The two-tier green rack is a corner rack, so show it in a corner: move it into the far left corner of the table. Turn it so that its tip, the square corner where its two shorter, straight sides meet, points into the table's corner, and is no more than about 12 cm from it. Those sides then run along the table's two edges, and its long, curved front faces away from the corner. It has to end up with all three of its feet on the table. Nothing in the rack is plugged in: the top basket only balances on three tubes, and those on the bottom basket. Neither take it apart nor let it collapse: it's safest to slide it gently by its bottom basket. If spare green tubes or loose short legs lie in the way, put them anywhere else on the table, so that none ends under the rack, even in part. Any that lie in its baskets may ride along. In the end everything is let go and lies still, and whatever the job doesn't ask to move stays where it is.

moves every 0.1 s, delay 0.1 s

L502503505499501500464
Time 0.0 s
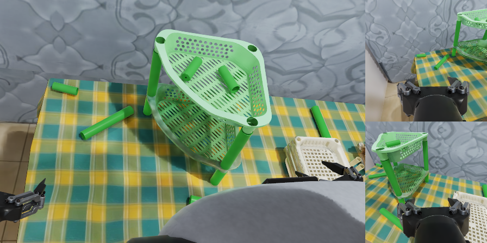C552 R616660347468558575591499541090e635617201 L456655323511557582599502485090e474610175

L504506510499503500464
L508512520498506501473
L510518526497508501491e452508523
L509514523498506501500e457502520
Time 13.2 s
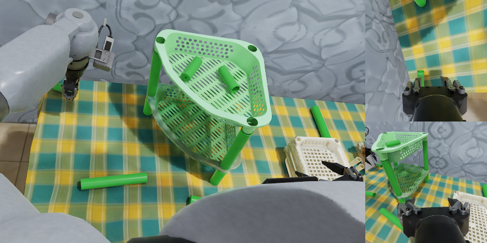C552 R616660347468558575591499541090e635617201 L461695410488596526490525404053e440606306

L493499515501501505500
L492500512501500504500
L495499510501501504500
L496499508501501503500
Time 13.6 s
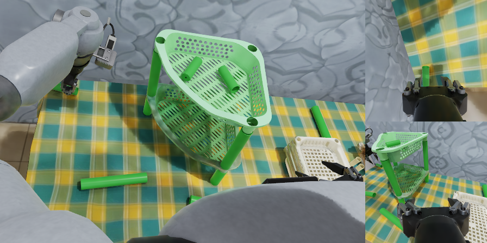C552 R616660347468558575591499541090e635617201 L459695415482595527487525404053e443605310

L497499507
L496499507501500502500
L496498507
L497499506500500502500
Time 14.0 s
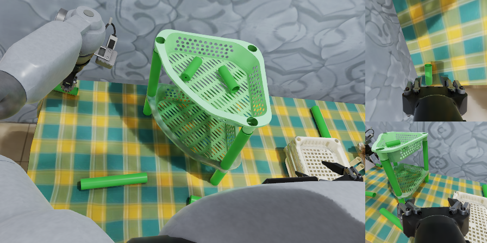C552 R616660347468558575591499541090e635617201 L458695417480594528486526404053e445605311

L497498505
L499498503
L499498501
hold
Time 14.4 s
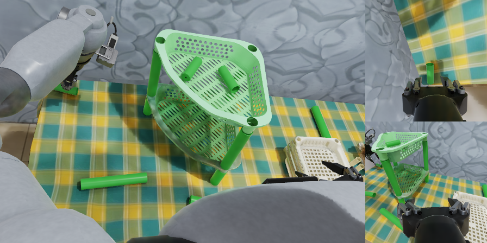C552 R616660347468558575591499541090e635617201 L458695418479594528485525404053e446605312

hold
L498505502500500501492
L496511504500500501492
L492522506500500500494
L488530506
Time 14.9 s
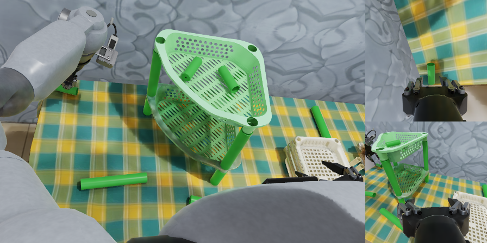C552 R616660347468558575591499541090e635617201 L456700421479593529484526405046e449607314

L488530504
L491524503
L495515503
L497510501
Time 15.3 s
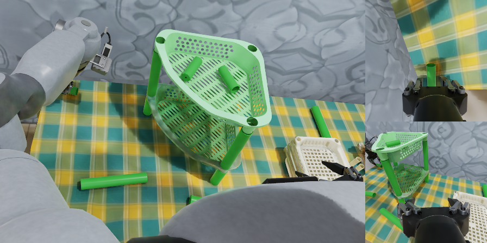C552 R616660347468558575591499541090e635617201 L453708423478593528485526405046e453609316

L499505500500500500466
L499502499500500500466
L499501499500500500475
L500501499500500500484
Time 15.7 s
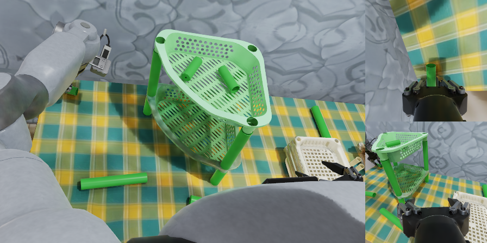C552 R616660347468558575591499541090e635617201 L453708423478593528485526404028e454609316

L500501499500500500484
L500501500500500500485
L499494500
L499488500
L500474501
L502464502
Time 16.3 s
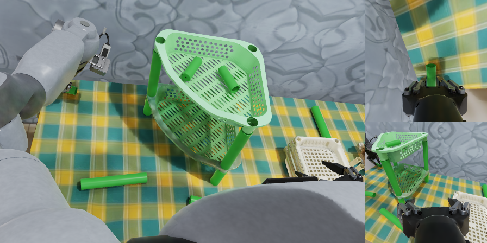C552 R616660347468558575591499541090e635617201 L452705422478594527485525404028e452608315

L502468503
L503477503
L502489501
L501494502
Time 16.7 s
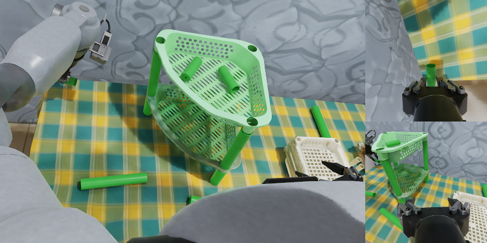C552 R616660347468558575591499541090e635617201 L453695422478593528485525404028e448604315

L501498501
L501498501
L500498501
hold
hold
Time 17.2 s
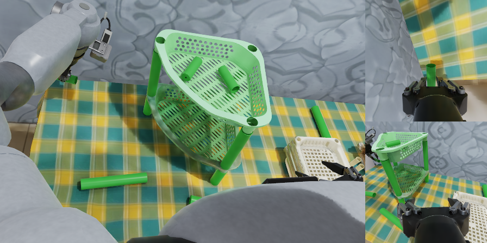C552 R616660347468558575591499541090e635617201 L453695423478593528485526404028e448604314

hold
R496503499498500500500 L501500497
R492507497496501501500 L502500493
R482514495493501502500 L503501485500502500490
R475520493490501502500e518497510 L505503479
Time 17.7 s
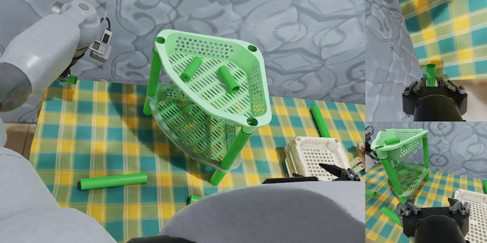C552 R614664345468562571592502539090e639616203 L453694420479593529485526405028e445604312

R470522492489501503500e539486517 L506503474500503500490
R468524489487500503500 L508503472500504500490
R471524488488500502500 L506503473499504500490
R472523488488500501500e552476541 L507503472499504500490
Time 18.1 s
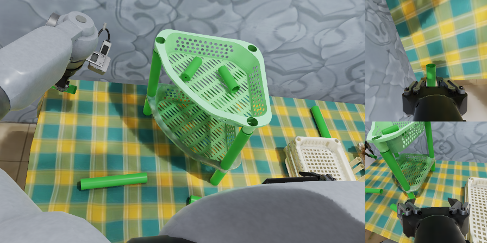C552 R603672343467571562593512535090e653611212 L454695410480593530481526405028e437605304

R471525487487500502500e546483547 L508502470500504500490
R473523488488499502500 L507503469500504500490
R473521491489500502500 L508503468500505500490
R472522491489500501500e520507549 L508503467500505500490
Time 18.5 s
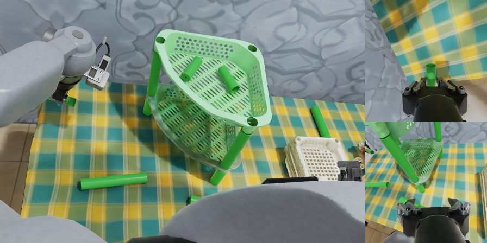C552 R592681339466580549593521531090e668608228 L456695399481593531477526406028e430605296

R474519492491499500500e514507544 L508503471499504500490e489504478
R472514493493497497500 L509503469499504500490e490504477
R468510494494495495500 L510502466500504500490
R472505496496495496500e505511550 L506502471500503500490
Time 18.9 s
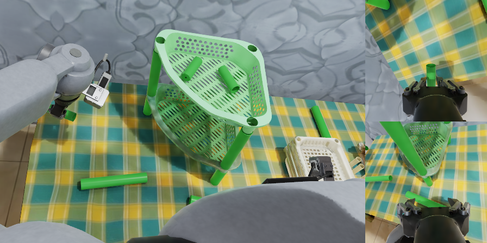C552 R581688336468587538593521530090e672612247 L458695386482593531472526407028e425605287

R472501497498493494500e502509558 L508502471500504500490
R468499496498490490500 L508502467500504500490
R471496497499491492500 L507504470499504500490
R468494498500490493500 L508503470500504500490
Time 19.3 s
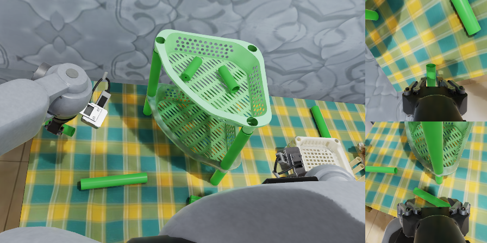C552 R571688335474591532591512539090e671619271 L460695375484593532468526409028e420603279

R466496496500489490500e474516570 L507502467500504500490e492499474
R471496498500490492500e474513559 L507504470499504500490e494501477
R471496498500490491500 L508503471499504499490
R469497497500490489500 L508501468500504499490
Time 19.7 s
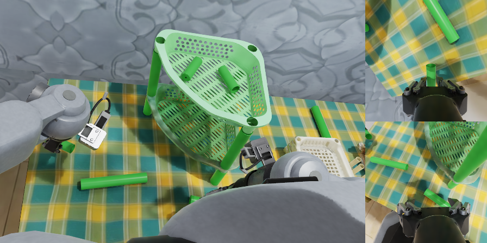C552 R561687333483595528587501550090e661624294 L462696364485593533463526411028e417602271

R469496498500491492500 L506501471500503500490
R474497501500491491500e462470580 L508502470500504500490
R472498502500490489500 L508502466500504500490
R479496508502491490500 L506504469499503500490e496497479
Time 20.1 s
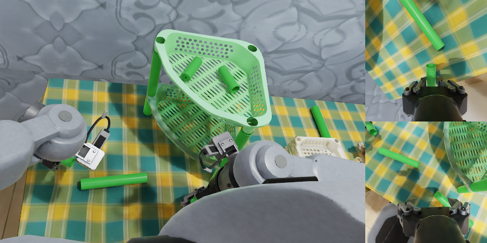C552 R547686331491597524579492561090e644620319 L464696352487593534460526412028e414598263

R484498516504492488460e449449562 L508505470499504500490e497498479
R485500523504492486460e440444557 L507505466500504500490
R488498523505494490470 L506504475
R497500528505497491489 L505507481499502499490
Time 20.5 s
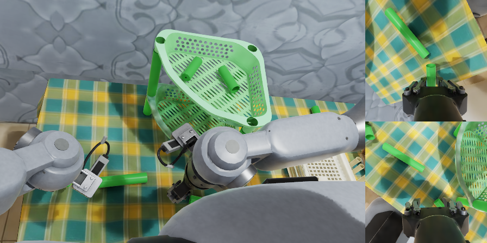C552 R541685338503596527570478568052e625602343 L466697341488593534456526414028e413596256

R500502531505496489500e470473517 L504509485500502499490
R498500536506496490500e468468517 L502512482
R500499537506497490500 L503513486499502500490
R501501537506497489500 L502514491
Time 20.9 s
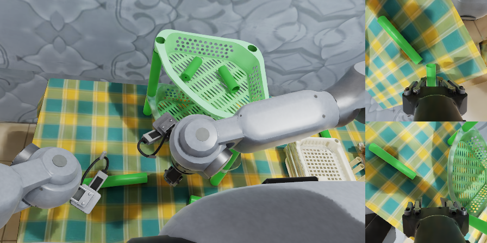C552 R541685349515593533562465570051e613592349 L467700336490593535454527415028e412595253

R500501535506497490500e471476508 L501514493e503510495
R501500523504498494500e477474507 L500511495e503510495
R502499520503499495500 L500509497
R501500519503499494500 L500508499
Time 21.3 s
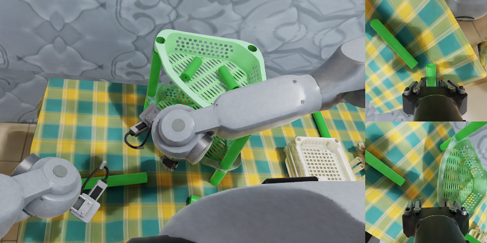C552 R541685359523589539556455570051e604584352 L467704334490593534453526415028e413597252

R500500518503498495500e478479503 L501508500
R500500515503499496500e478473503 L500508499
R502498515503499496500 L500507499
R502499511502499497500 L500506498
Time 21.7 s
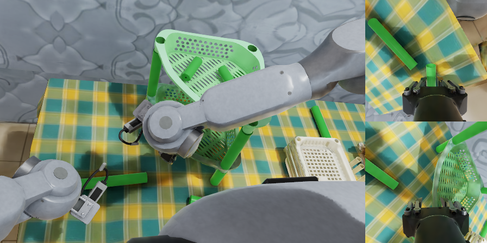C552 R540685365528586542551450570051e597577353 L467706334490593535453526415028e413599252

R501500508e484480500 L501506499
R500500507501500498500e480474500 L500506498e503508496
R501497511503499497500 L501505499e503508496
R502499510502499497500 L500505499
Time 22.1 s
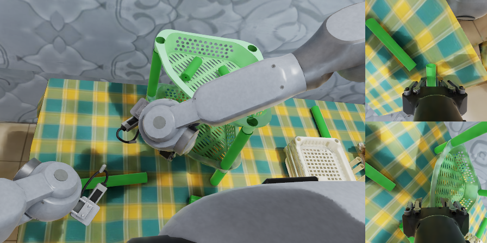C552 R541686368530585544549447569051e591571353 L467708334490593534453526415028e414600251

R501500506e489489499 L500504500
R500499504e491489499 L500503499500500500515
R501498504 L501502500500500500515
R501500502 L500501500500500500512
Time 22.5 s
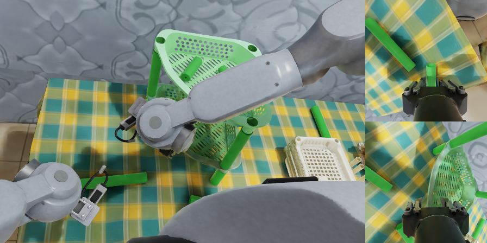C552 R541685369531584544548446570051e589569353 L467708334490593534453526415038e414601251

hold
hold
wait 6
R501502501500500500493 L501496498
R502505503500500500493 L502492496
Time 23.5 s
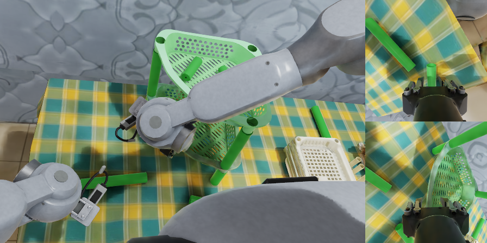C552 R541686369531584544548446569049e589569353 L467708334490593534453526415041e414600251

R504513507500501500495 L501480493
R506519508 L500472491
R508521509500501499490 L494466494
R508521509500501500490 L489464495
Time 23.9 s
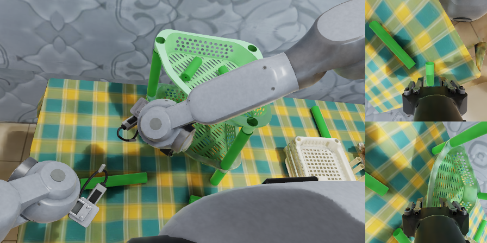C552 R542692373531584545549446568040e590572353 L465698330490594534454526415041e411592248

R507517506499500500492 L488471497
R507513504e500505500 L484475500e496476486
R505511505e498504500 L478475501e496471485
R505511505 L472474502
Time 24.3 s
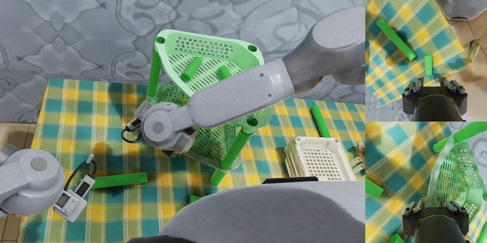C552 R544697376531584544549446569035e590575353 L459689330490594534454526415041e410583244

R503507502 L483483501
R503506500 L486486502
R502505501 L488487501
R503506501 L484486503
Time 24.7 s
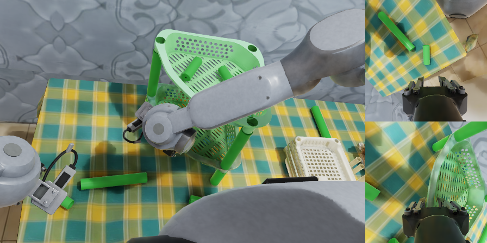C552 R545699377531584544549446569035e590576352 L452682330490594534453526415041e409573240

R503505500 L487488502
R503504500 L489491502
R502504499 L491492502
R502503499 L493494501
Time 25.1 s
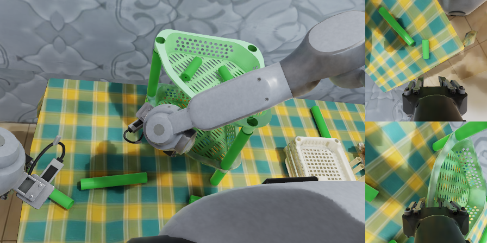C552 R545700377531584544549446569035e590577352 L449680330490594534453526415041e409569238

R502503499 L493494501
R502503499 L493495501
R502502499 L495495502
R501502499500500499480 L497497501
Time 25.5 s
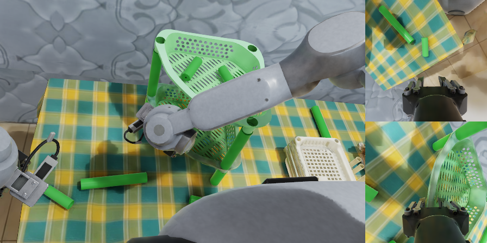C552 R546700378531584544549446569035e590577352 L447678331490593534453526415041e409567237

R501502499500501499480 L498498501
R501502498499500500485
hold
hold
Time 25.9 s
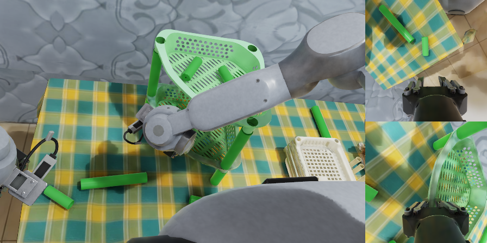C552 R546701377531584544549446569017e590577352 L446678331490593534453526415041e409566237

hold
hold
R500500500500500500484
R500500500500500500484
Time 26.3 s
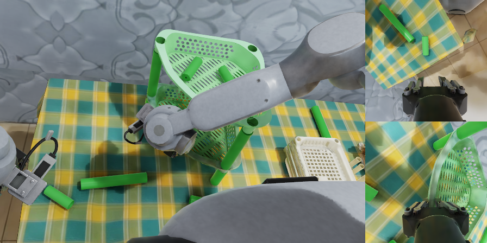C552 R546701377531584544549446569017e590577352 L446678331490593534453526415041e409566237

R500500500500500500484
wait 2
R500499500
R500498500501500500490
R500497500502500499490
R499496500
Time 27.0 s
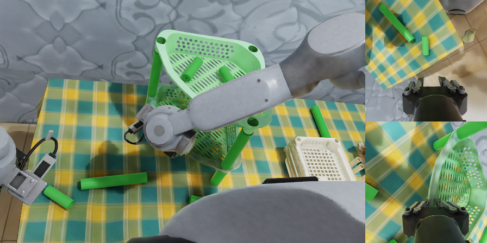C552 R546700377532584544549446568017e590577352 L446678331490593534453526415041e409566237

R498496501502500500490
R498497501
R498497502
R498497502
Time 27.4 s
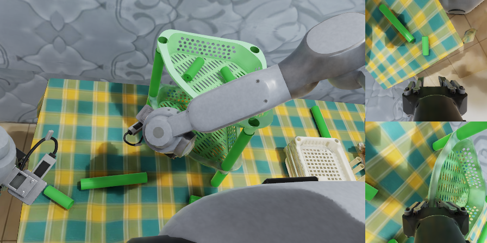C552 R546700377532583545549445568017e590577352 L446678331490593534453526415041e409566237

R498497502
R498498502
R498499501
R499499501
R499499502
R500499502
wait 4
R501500500501499500490
R502500499501498500490
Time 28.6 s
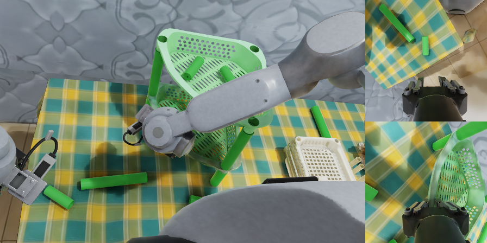C552 R546699377531583546548444567017e590577352 L446678331490593534453526415041e409566237

R505500497500495499490
R507500497500493499490
R509500496500491500490
R509501495500490500490
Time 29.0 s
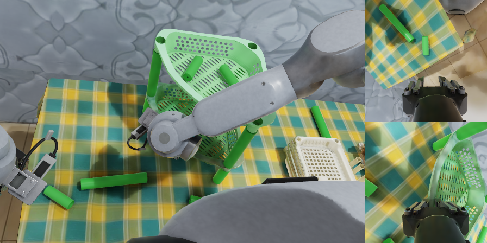C552 R548699377526582550541443572017e593575353 L446678331490593534453526415041e409566237

R510501494500490499490
R509501494499490499490
R510501495499490499490
R510501496500490499490
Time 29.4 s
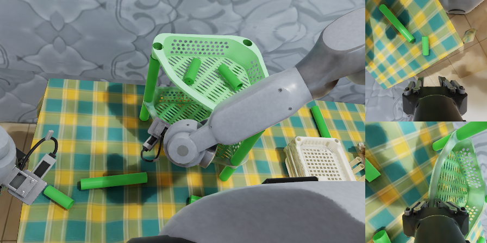C552 R550699376520582553531443576017e597573353 L446678331490593534453526415041e409566237

R509501495500490499490
R508501495499490500490
R508501497499490500490
R508500497500490499490
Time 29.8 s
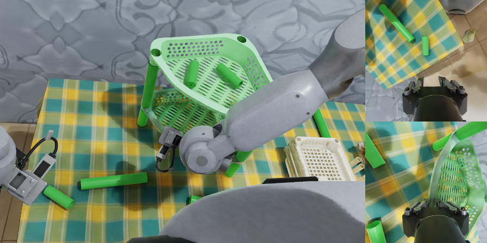C552 R553699375511582556519443580017e601569353 L446678331490593534453526415041e409566237

R507501497500491499490e499486500
R506501497499491499490e497484499
R505500499500490499490
R505500498500491500490
